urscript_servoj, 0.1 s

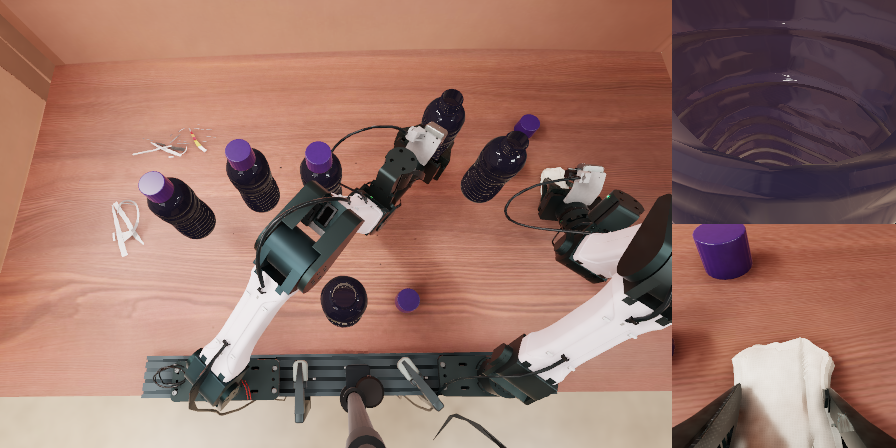R joints -36 120 38 50 -26 -15, 390 -455 17, 87 -11 -49, -13 -99 -1, 44. L joints -43 146 84 53 -2 0, 484 -181 74, 75 -64 -14, -65 -76 0, 75. Camera 58 28 787, 31 1 -95, -2 -100 -2
servoj([-0.6367, 2.1008, 0.6683, 0.8653, -0.4553, -0.2674]) # right
rq_move(132) # right
servoj([-0.7421, 2.5454, 1.4690, 0.9265, -0.0339, -0.0005]) # left
rq_move(45) # left

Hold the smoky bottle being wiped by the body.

rq_move(22) # right
rq_move(61) # left
